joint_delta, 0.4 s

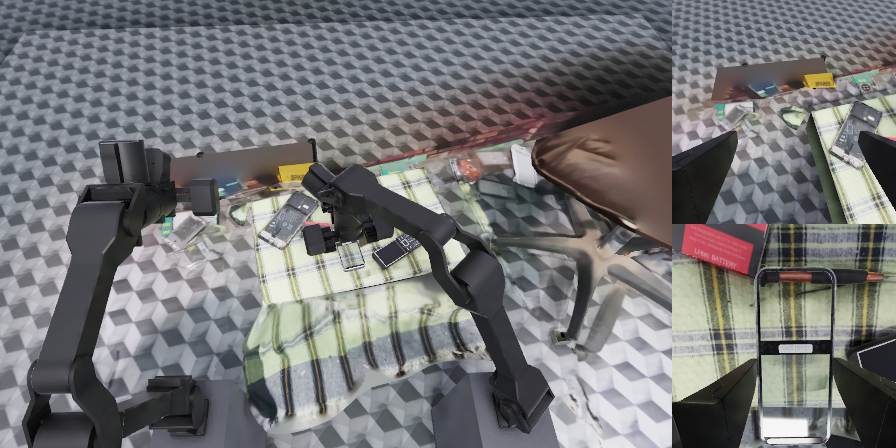R joints 43 129 113 -70 3 30, 335 -6 59, 8 1 -100, 22 -98 1, 49. L joints -1 70 73 -46 1 0, 349 307 263, 74 -2 -67, -2 -100 0, 86. Camera -122 8 862, 54 1 -84, -2 -100 -3

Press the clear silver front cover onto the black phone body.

R447445406515544821494
